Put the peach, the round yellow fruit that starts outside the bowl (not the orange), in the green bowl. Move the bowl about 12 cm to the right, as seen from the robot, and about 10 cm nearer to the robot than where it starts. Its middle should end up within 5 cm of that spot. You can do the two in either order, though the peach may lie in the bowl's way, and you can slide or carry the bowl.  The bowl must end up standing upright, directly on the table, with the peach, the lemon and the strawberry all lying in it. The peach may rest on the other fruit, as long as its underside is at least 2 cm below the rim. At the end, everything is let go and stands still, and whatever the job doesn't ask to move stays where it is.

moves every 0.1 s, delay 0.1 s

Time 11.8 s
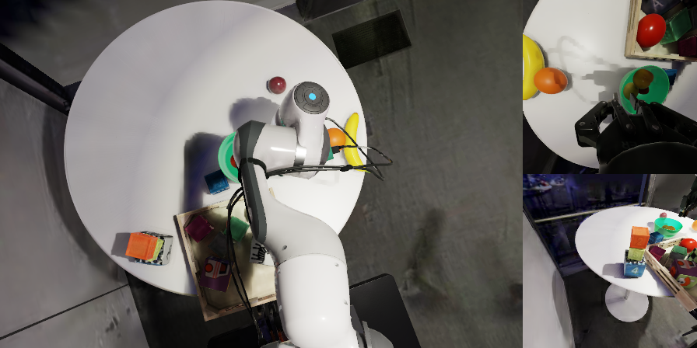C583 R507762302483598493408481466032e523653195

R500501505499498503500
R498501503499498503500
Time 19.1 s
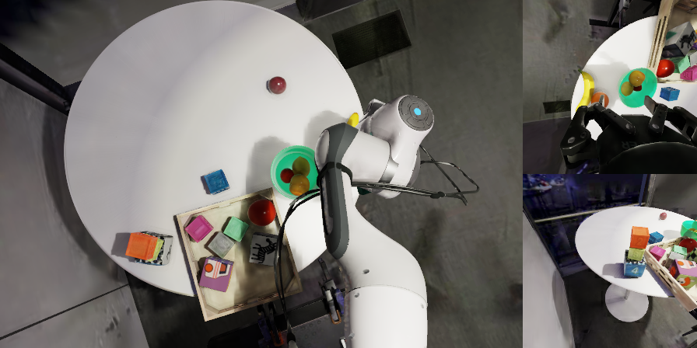C583 R547750290479598492409478465087e538643185

hold
hold
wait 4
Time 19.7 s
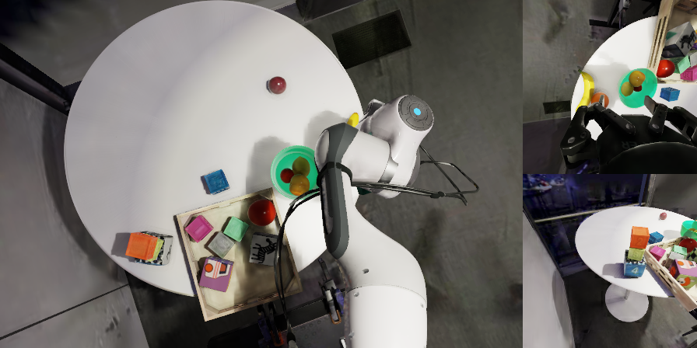C583 R547750290480597491409478465087e538643186

hold
hold
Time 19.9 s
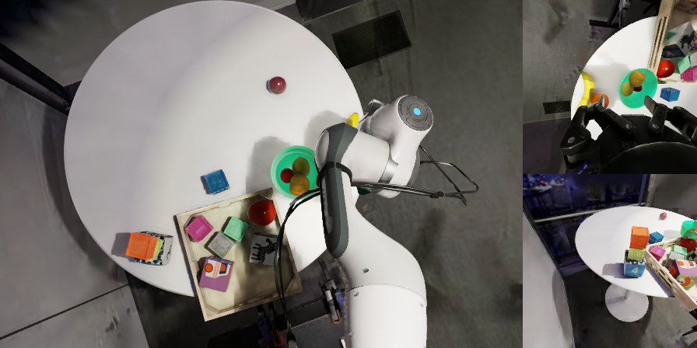C583 R547750290480597491409478465087e538643186

hold
hold
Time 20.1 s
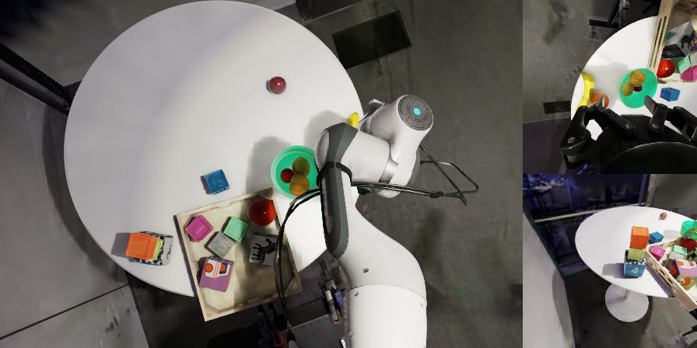C583 R547750290480598491409478465087e538643186

hold
hold
